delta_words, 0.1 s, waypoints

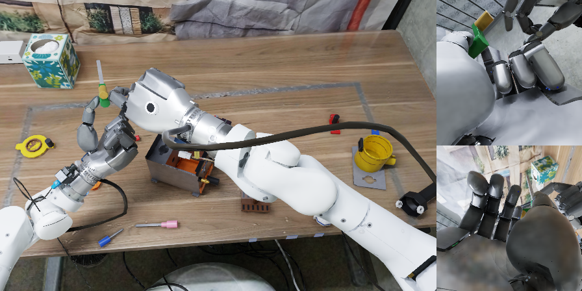R -149 515 439, -55 71 44, -69 -69 23, 30, tips -72 143 235, -73 183 232, -92 134 186, -105 129 162, -107 127 139. L -222 545 464, 11 -98 15, 95 15 28, 16, tips -68 148 217, -68 175 218, -36 153 135, -15 154 131, 1 157 123. Camera 876, 0 84 55, 100 0 0

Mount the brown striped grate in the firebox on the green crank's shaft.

R right 38 down 15 away 6 tipnear 7 cw 2 tipright 3 open 3t500500500i500500500 L right 0 tipaway 0 close 16i500500500m500500500
